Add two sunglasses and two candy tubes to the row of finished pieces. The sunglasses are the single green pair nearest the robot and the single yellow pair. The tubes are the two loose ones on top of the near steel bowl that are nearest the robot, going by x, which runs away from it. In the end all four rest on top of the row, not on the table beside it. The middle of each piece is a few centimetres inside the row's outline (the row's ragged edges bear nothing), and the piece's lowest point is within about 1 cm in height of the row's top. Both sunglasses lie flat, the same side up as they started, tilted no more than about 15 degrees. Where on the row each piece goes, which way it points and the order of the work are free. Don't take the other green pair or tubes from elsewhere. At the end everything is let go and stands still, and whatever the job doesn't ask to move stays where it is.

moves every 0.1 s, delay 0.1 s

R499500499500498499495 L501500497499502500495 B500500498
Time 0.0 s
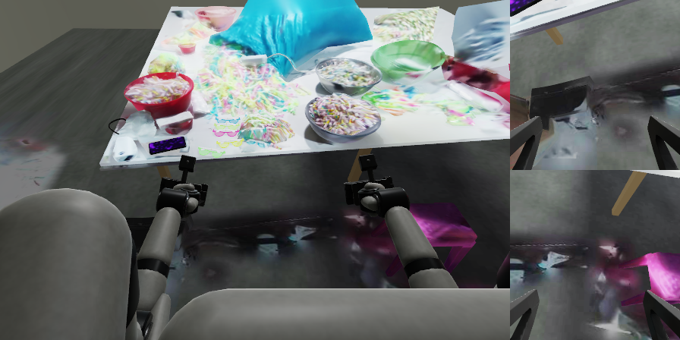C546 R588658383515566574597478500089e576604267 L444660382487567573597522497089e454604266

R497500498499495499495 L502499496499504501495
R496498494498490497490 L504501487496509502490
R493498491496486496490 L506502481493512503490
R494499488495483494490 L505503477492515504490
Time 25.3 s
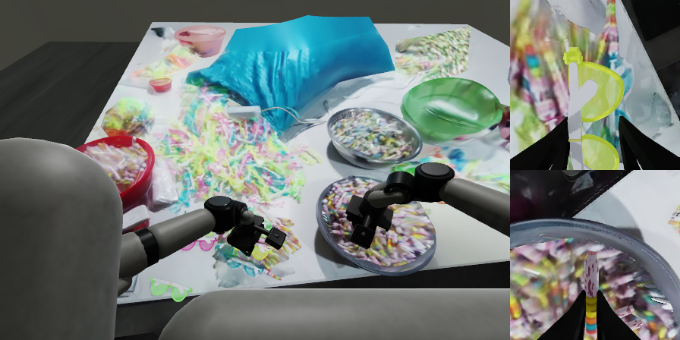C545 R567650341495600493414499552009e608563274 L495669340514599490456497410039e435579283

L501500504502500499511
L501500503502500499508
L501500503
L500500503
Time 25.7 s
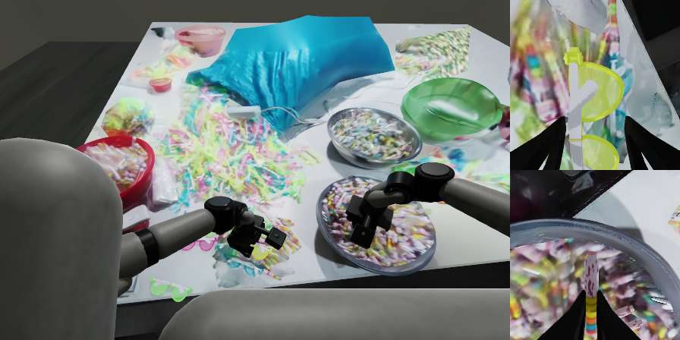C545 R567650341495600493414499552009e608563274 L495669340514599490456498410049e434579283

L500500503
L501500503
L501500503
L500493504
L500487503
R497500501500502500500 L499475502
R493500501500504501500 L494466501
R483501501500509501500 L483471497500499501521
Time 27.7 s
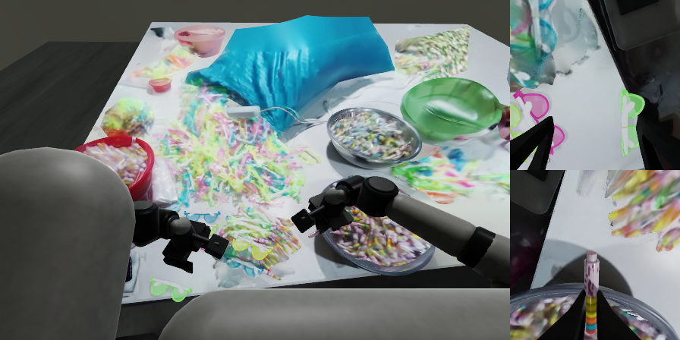C545 R542652344491600496455500589007e598576274 L458657326515599492467498406069e410555268

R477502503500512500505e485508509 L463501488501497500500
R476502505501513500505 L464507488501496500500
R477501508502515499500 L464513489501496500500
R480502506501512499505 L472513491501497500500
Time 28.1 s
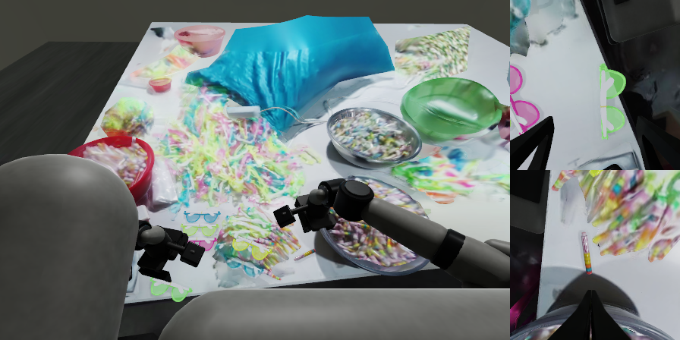C545 R533652345490600498473499596000e592581277 L445659321516599493471498404069e407549264

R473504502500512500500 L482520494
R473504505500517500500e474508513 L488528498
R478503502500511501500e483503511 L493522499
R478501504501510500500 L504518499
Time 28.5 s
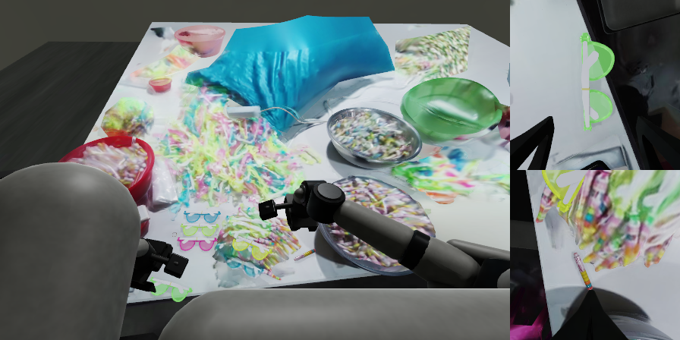C545 R523654345491600498492501600000e583585280 L435667317514599493474497404069e407552263

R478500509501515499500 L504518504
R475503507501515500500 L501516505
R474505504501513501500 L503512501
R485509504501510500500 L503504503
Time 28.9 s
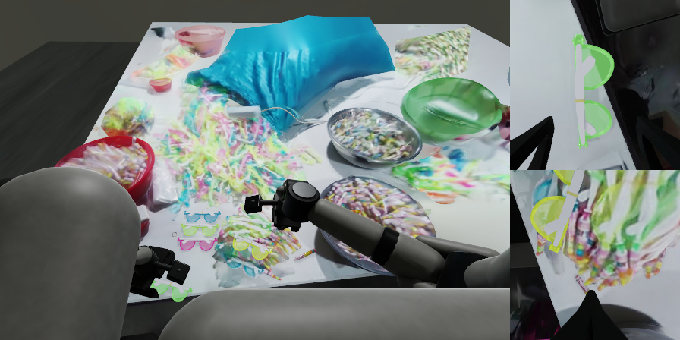C545 R515654348490599500511501599000e574587284 L436674317515599493473497404069e409557263

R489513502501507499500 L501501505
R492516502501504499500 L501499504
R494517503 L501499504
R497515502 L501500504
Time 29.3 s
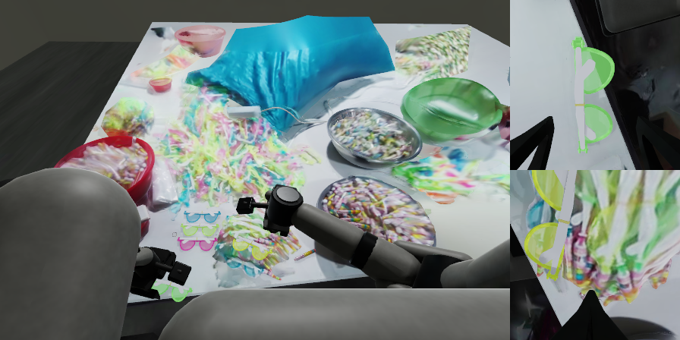C545 R510659347491600501519501598000e567590284 L436674317515599493473497404069e409558263

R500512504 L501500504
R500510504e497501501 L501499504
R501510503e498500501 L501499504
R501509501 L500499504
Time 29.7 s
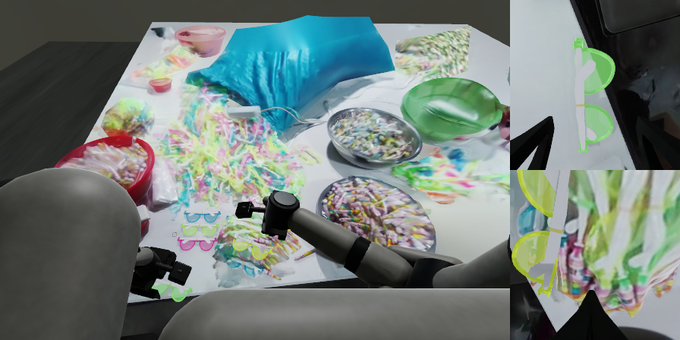C545 R510664348491600501520500598000e565592283 L437674317515599493473497404069e409559263

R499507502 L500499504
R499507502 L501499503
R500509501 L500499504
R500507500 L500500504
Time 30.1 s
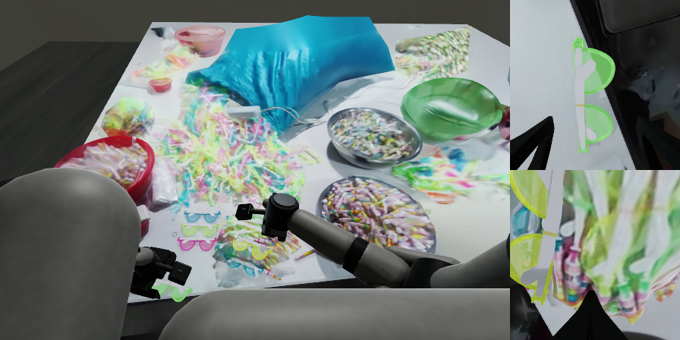C545 R510667348492600502519500598000e564592283 L437674317515599493473497404069e409559263

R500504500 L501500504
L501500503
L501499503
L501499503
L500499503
